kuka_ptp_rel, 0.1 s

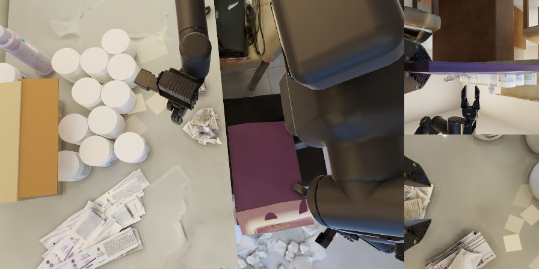R joints -60 -39 92 -128 -144 -32 -87, 297 -57 87, 3 0 -100, -50 -86 -2, 50. L joints 52 19 -2 -52 66 5 -98, -88 233 -13, 78 -62 -1, 0 -1 100, 10. Camera 249 165 880, -1 -17 -99, -100 7 0

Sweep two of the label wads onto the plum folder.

R: PTP_REL {A1 -0.19, A2 0.16, A3 0.20, A4 1.58, A5 -1.50, A6 1.07, A7 1.11}
R: GRIP(46.2)
L: PTP_REL {A1 0.50, A2 -0.74, A3 -0.37, A4 -0.96, A5 -0.26, A6 -0.35, A7 0.68}
L: GRIP(0.0)
